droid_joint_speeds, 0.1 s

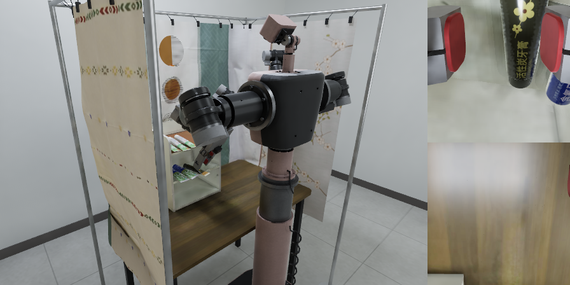R joints -22 118 -73 92 -56 -147 -122, 338 -428 330, 0 -1 -100, -100 1 0, 105. L joints -146 -116 -31 67 -5 -107 -75, 436 74 209, 53 12 -84, -22 98 0, 57. Camera -596 848 805, 72 -60 -34, -64 -77 0

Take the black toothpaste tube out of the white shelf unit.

[0.00, 0.00, 0.00, 0.00, 0.00, 0.00, 0.00, 0.00, -0.01, -0.03, -0.05, -0.20, 0.04, 0.16, 0.05, 0.44]
